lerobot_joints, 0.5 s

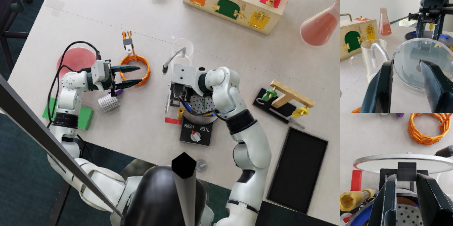R joints -91 -16 53 35 21 35 72, 308 91 139, -14 62 -77, 98 22 -1, 18. L joints -12 55 13 12 -50 5 -72, 295 206 160, 53 -85 0, -85 -53 0, 29. Camera 87 24 936, 18 7 -98, 38 -92 0
{"right_j1.pos": -91.0, "right_j2.pos": -16.0, "right_j3.pos": 53.1, "right_j4.pos": 34.5, "right_j5.pos": 20.6, "right_j6.pos": 35.0, "right_j7.pos": 71.8, "right_grip.pos": 22, "left_j1.pos": -12.4, "left_j2.pos": 54.9, "left_j3.pos": 12.8, "left_j4.pos": 12.3, "left_j5.pos": -49.9, "left_j6.pos": 4.6, "left_j7.pos": -72.2, "left_grip.pos": 35}

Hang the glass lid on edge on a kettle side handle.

{"right_j1.pos": -90.5, "right_j2.pos": -15.9, "right_j3.pos": 53.5, "right_j4.pos": 33.7, "right_j5.pos": 20.1, "right_j6.pos": 35.3, "right_j7.pos": 71.3, "right_grip.pos": 0, "left_j1.pos": -12.4, "left_j2.pos": 54.9, "left_j3.pos": 12.8, "left_j4.pos": 12.3, "left_j5.pos": -49.9, "left_j6.pos": 4.6, "left_j7.pos": -72.2, "left_grip.pos": 36}
